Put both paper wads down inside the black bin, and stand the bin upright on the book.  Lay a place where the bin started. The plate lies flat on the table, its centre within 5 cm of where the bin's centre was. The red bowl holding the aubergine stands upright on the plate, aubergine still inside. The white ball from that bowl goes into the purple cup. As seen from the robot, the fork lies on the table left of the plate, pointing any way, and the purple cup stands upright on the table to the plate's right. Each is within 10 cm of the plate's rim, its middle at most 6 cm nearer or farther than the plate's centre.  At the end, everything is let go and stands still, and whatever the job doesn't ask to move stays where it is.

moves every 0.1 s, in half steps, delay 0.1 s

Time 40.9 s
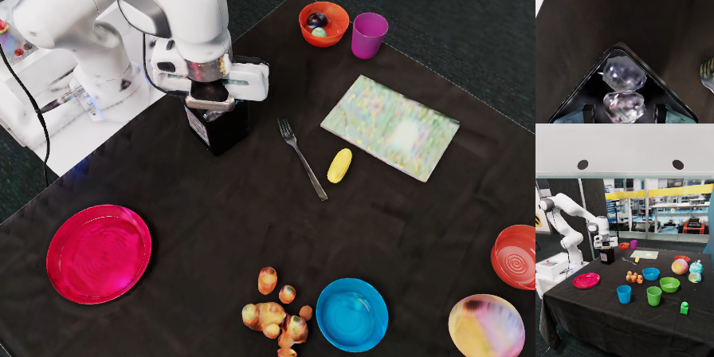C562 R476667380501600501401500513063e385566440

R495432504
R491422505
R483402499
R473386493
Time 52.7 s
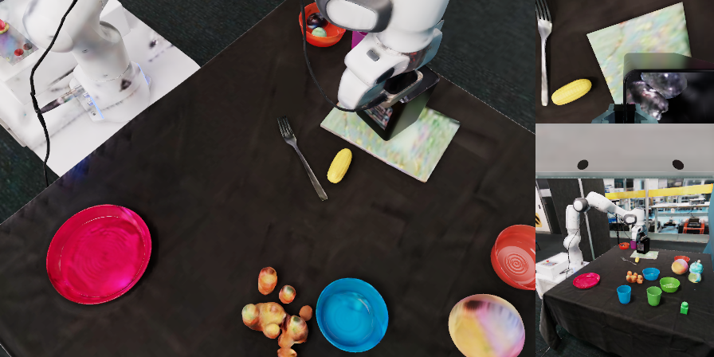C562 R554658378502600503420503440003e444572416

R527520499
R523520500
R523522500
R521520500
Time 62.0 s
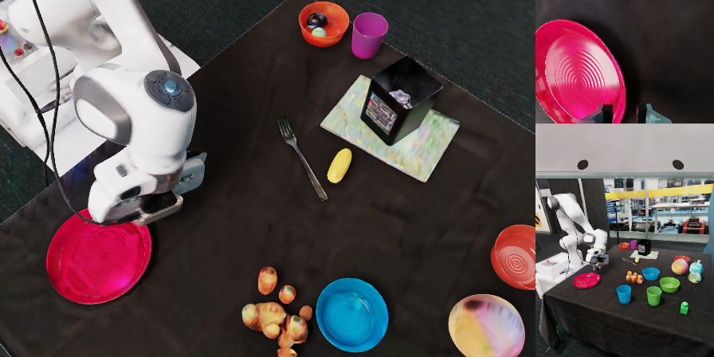C562 R446680328469592476428460443025e408563417

R488540489
R488540489
R488534489
R490528488
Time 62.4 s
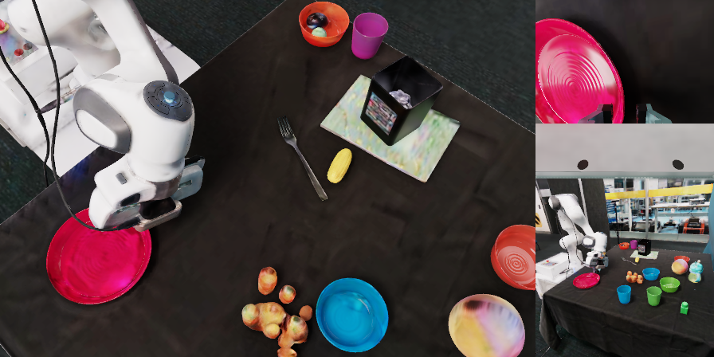C562 R444685327468592476428460443025e411563414

R490524488
R493514490499500498488
R495508491499500498488
R496502493500500500493
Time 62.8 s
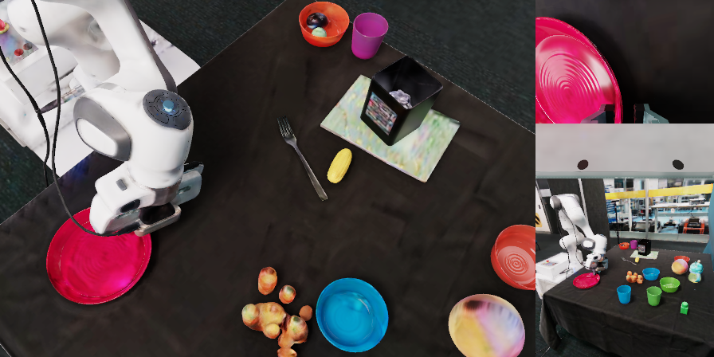C562 R444689327469592476428461443017e413564412

R498500492
R498500494
R498500494
R498500494500500500486
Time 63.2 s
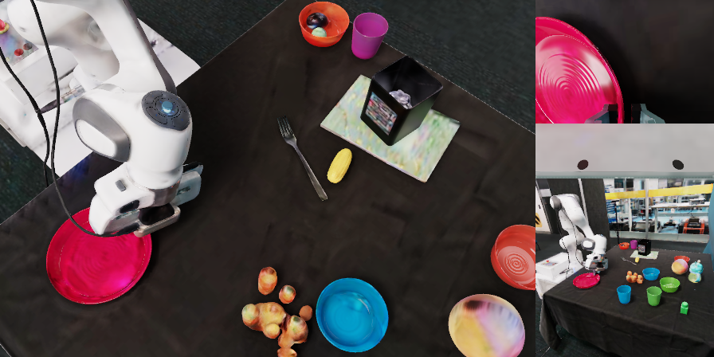C562 R443689327469592476428461443014e413564412

R500500494500500500486
R501500498500500500494
R502504501500500500495
R502504501500500500495
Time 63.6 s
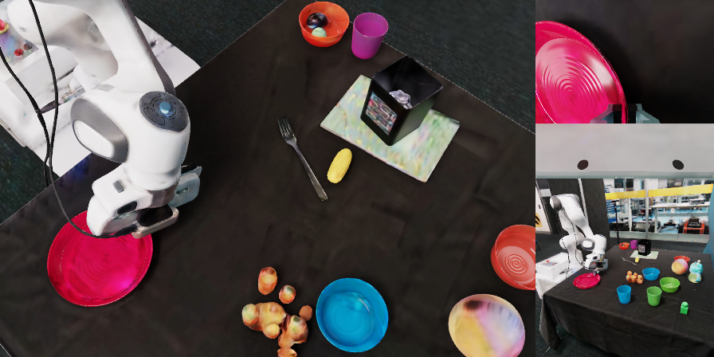C562 R443688326469592476427461444005e413564412

R502492501
R502482501
R502458501
R502438501
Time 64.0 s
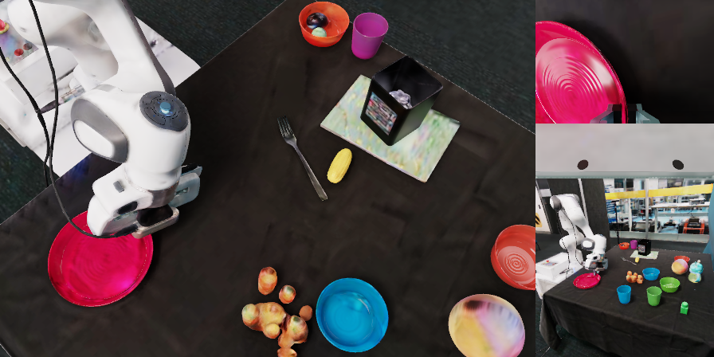C562 R443688326469592476427461444005e413564412

R499418502
R498406507
R496412509
R498422513
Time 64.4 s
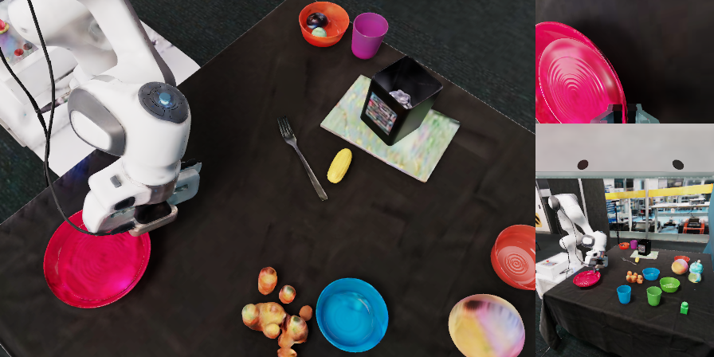C562 R443681324468591474428459444005e409563415

R498444515
R498462515
R498474515506500500496
R498480515506500500496
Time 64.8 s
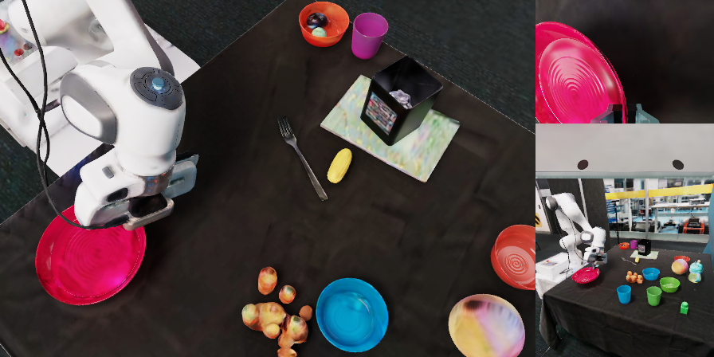C562 R443675324469591474427459445005e405563419

R500480515
R500480513
R501480510
R500484506
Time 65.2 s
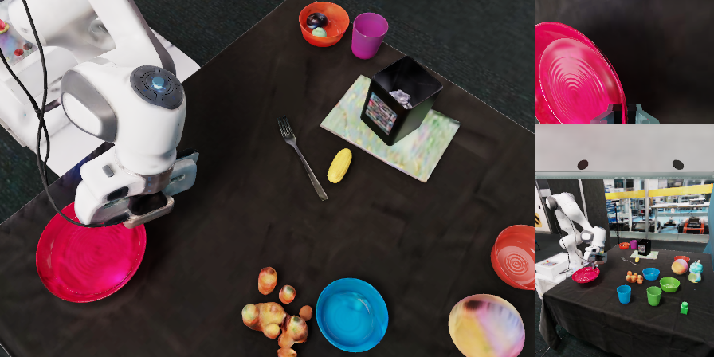C562 R443674325468592476428460444005e405563420

R497490503
R496496499
R496502499
R498504499
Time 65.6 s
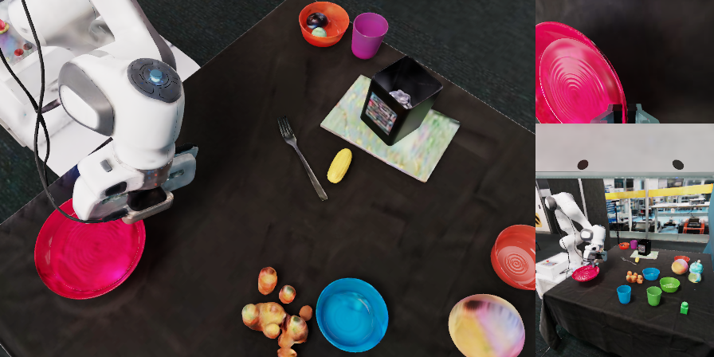C562 R443672326469592476428461443005e403563421

R498506501
R500506500
R500506500
R500506500
R500506500
R501504498
R501504498
R501502498
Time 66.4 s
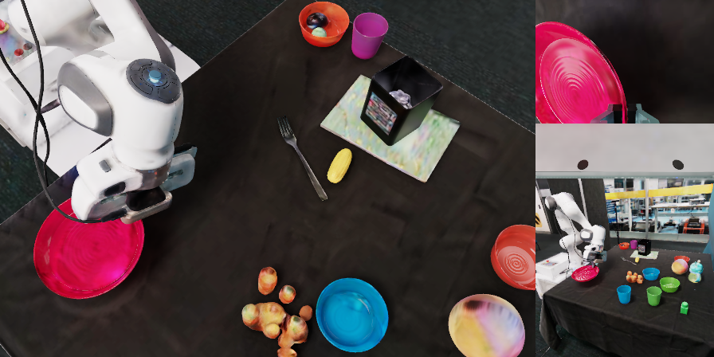C562 R443672326468592477428461443005e403563421

R501502498
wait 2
R503500497
R503500497
R514498511
R522498525
R539496547500504500496
R549494567500508500496
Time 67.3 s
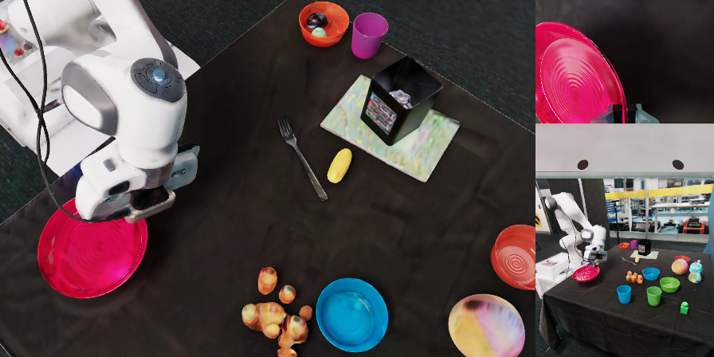C562 R445672327469592476428461443005e404563421

R555490582500510500496
R557484590500510500496
R554480593500510500496
R550480594500510500496
